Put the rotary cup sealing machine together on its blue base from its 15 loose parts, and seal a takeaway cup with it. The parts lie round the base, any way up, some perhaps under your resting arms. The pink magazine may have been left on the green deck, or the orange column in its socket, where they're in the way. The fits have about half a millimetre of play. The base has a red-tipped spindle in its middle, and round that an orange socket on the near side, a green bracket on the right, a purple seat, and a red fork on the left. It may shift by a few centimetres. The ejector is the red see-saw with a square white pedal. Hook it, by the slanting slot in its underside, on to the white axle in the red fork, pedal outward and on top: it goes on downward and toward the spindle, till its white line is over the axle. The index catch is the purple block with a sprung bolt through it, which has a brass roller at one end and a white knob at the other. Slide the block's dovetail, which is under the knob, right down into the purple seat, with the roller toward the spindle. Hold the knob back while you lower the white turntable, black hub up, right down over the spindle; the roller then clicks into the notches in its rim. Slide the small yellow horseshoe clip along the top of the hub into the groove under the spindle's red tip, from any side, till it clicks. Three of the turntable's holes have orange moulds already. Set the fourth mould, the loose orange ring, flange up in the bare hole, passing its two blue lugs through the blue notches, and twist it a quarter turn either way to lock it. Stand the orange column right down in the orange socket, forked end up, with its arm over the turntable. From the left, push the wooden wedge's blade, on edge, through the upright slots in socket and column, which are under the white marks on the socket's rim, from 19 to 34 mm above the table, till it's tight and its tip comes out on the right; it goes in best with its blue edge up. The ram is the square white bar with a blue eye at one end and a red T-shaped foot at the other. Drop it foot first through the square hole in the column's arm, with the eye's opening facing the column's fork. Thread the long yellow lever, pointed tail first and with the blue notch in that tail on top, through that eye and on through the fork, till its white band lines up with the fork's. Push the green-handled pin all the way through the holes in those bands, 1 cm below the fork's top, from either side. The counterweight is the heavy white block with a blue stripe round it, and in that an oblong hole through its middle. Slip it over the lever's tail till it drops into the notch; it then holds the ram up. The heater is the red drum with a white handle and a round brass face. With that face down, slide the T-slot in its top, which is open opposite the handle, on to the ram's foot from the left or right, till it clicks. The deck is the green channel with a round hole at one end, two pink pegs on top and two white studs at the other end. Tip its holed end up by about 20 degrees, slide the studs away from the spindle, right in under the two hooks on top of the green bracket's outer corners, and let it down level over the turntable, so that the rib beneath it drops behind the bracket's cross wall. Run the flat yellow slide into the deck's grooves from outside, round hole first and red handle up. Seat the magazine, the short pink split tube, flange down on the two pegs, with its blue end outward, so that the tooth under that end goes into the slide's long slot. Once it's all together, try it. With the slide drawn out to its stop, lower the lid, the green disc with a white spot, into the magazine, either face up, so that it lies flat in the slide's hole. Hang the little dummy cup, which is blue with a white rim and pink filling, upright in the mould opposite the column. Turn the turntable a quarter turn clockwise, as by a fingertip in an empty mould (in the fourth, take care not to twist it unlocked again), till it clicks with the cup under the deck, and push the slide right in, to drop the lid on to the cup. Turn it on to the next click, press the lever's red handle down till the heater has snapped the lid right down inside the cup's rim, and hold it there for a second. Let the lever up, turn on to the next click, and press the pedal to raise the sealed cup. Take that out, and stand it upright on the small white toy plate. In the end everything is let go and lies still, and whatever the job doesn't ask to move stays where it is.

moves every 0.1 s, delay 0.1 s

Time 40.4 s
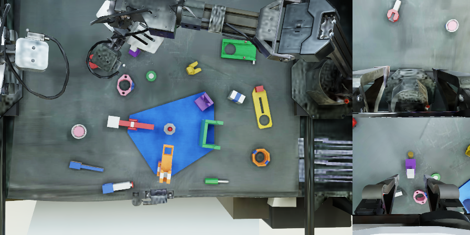C587 R483691304498600498583501444046 L428653281507600498501502600063

R502510505
R502510506500499499500
R503511506
R503509506
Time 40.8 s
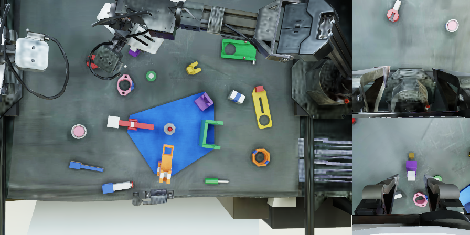C587 R483695305498600498584501446046 L428653281507600498501502600063

R503505506
R503504505
R503502505
R503502504
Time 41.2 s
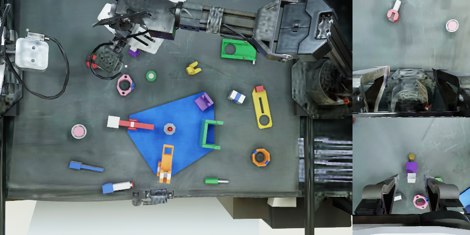C587 R483696305498600498584501446046 L428653281507600498501502600063

R503502504
R502501504
R502501504
R502501504
R502501505
R502501504
R502501504
R502501504
R502500504
R502508504
R501515504
R502519504
R503519503
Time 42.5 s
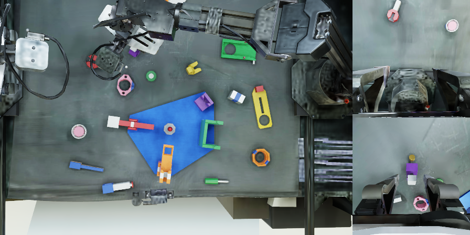C587 R483698305498600498584501446046 L428653281507600498501502600063

R503515503
R503510503
R503509503
R502509504
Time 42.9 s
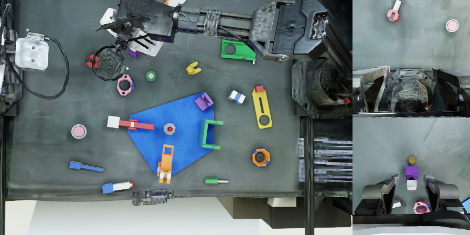C587 R483702305498600498584501446046 L428653281507600498501502600063

R503511504
R503511503
R503510502
R503506502
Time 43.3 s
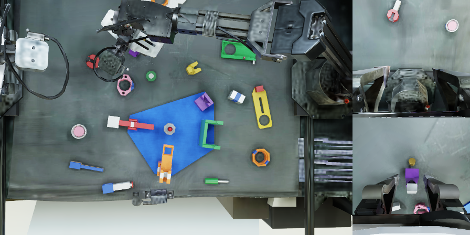C587 R483705305498600498584501446046 L428653281507600498501502600063

R503504503
R503503502
R503502502
R502502503
R503502502
R502502503
R502502502
R502501503
R502501503
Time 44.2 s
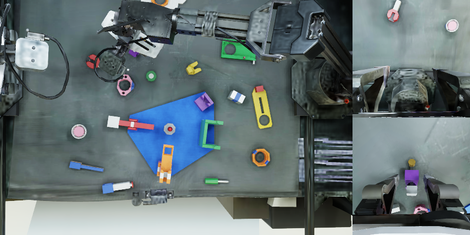C587 R483706305498600498584501446046 L428653281507600498501502600063

R502501503
R502501503
R502501503
R502501503
R502500502
hold
R501500500499500500460
R500499500499500500460
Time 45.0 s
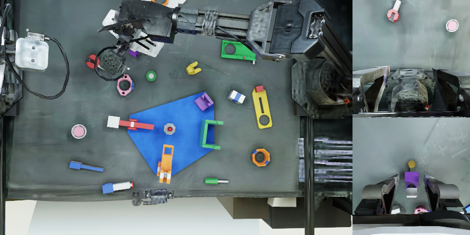C587 R484707306498600498584500446039 L428653281507600498501502600063

R500499501499500500468
R500499501500500500476
R500499501500500501476
R500499501500500501476
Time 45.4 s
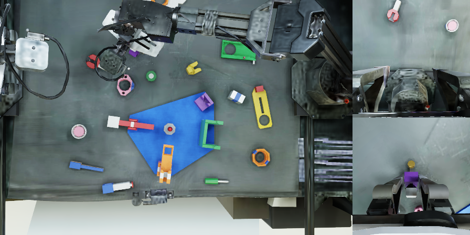C587 R484707306498600497584500446025 L428653281507600498501502600063

R500500501
hold
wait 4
R501486499499502500490
R501472498
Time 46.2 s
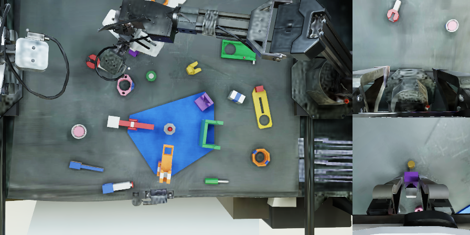C587 R484707306498600497584500446025 L428653281507600498501502600063

R501468493497508501490
R499466489496514504490
R500472485494518505490
R503479483493520504490
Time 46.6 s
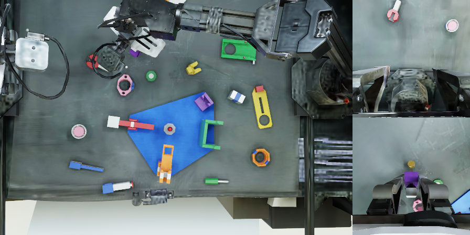C587 R486701304498600493578497437025 L428653281507600498501502600063

R504484482493521504490
R505486481492521503490
R505486481492521503490
R505485481492521502490
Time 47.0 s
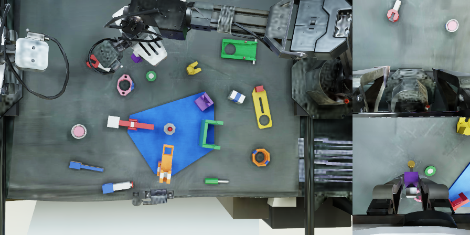C587 R488698298494599486559492420025 L428653281507600498501502600063

R505485482492521502490
R505485481491521501490
R505486481491521501490
R506487481491521501490
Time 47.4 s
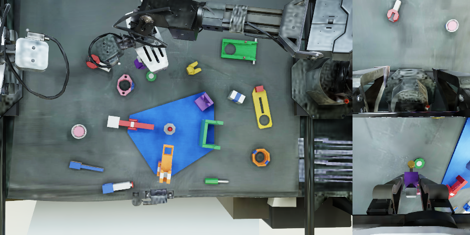C587 R491695293490597479536484408025 L428653281507600498501502600063

R506487482491521500490
R506487482491521500490
R506487483491521499490
R506487483491521499490
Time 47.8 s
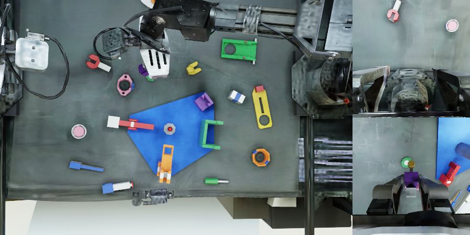C587 R494692287484595472507472404025 L428653281507600498501502600063

R506488483491520499490
R506488484491520499490
R507489484490520498490
R507489484490520498490
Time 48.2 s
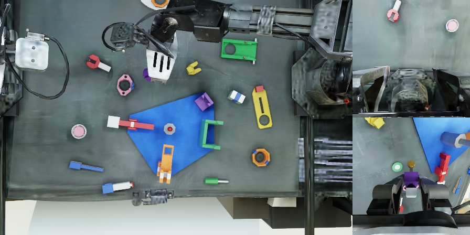C587 R497690283480592467484464408025 L428653281507600498501502600063

R506489485490520497490
R506490486490520497490
R507491486490520497490
R507491487490520497490
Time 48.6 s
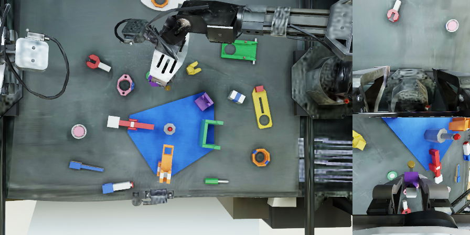C587 R501688278475589461458454422025 L428653281507600498501502600063

R507491487490520496490
R508492488490520495490
R508492488490519495490
R507493488490519496490
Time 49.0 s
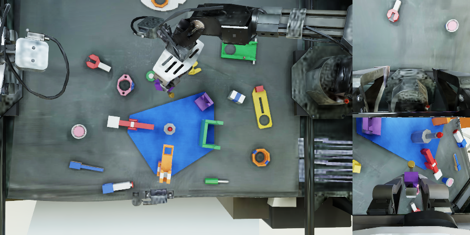C587 R504686275471586459439450439025 L428653281507600498501502600063

R508494489490519495490
R508494489490519495490
R508494489489519495490
R508494490489518495490
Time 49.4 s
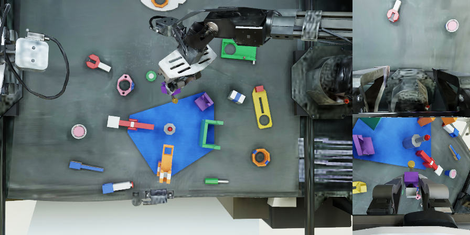C587 R508685272466583456423448462025 L428653281507600498501502600063

R508496491489519494490
R509497491489519494490
R509497492489518494490
R509497492489518494490
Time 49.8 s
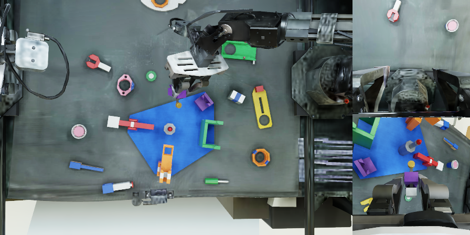C587 R512683269460579454413452492025 L428653281507600498501502600063

R509499493489518493490
R509499493489518493490
R509500494489518493490
R510501494489518493490
